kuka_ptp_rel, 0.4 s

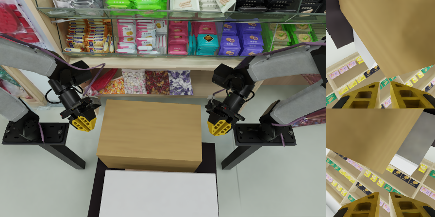R joints 47 79 26 -51 -63 35, -19 -204 591, -73 53 -43, -24 -79 -56, 10. L joints -43 86 28 -49 59 -32, 2 202 572, -70 -52 -49, 22 -81 54, 10. Camera -276 -25 1260, 45 -2 -89, 0 -100 2

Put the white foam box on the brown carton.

R: PTP_REL {A1 10.17, A2 -17.06, A3 0.16, A4 -1.17, A5 7.77, A6 5.53}
R: GRIP(9.7)
L: PTP_REL {A1 -9.41, A2 -15.09, A3 0.73, A4 -2.21, A5 -6.67, A6 -2.93}
L: GRIP(9.6)
